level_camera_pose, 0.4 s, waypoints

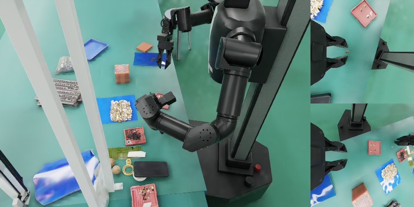R 43 995 1237, -12 93 -35, -95 0 32, 24. L 31 1064 824, 32 94 14, 39 0 -92, 31. Camera 1083, 0 73 69, 100 0 0
R511749559488593465405500532024 L508766456532594514539500408031

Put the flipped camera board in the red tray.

R511749559488593465405500531025 L508768456531594515544500410027
